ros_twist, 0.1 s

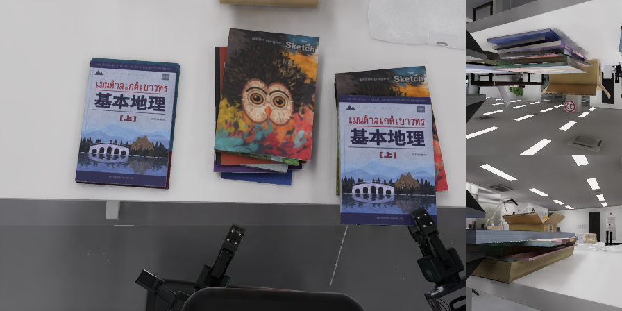R 293 -312 52, 88 47 0, 0 0 -100, 37. L 227 34 85, 94 -35 -2, 2 -1 100, 37. Camera 138 31 1152, 22 2 -98, 9 -100 0

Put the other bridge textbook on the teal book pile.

right_twist: {linear: {x: -0.003, y: 0.038, z: -0.010}, angular: {x: -0.02, y: 0.01, z: 0.02}}
right_gripper: {position: 0.037}
left_twist: {linear: {x: -0.010, y: 0.028, z: -0.004}, angular: {x: 0.00, y: 0.01, z: 0.03}}
left_gripper: {position: 0.037}
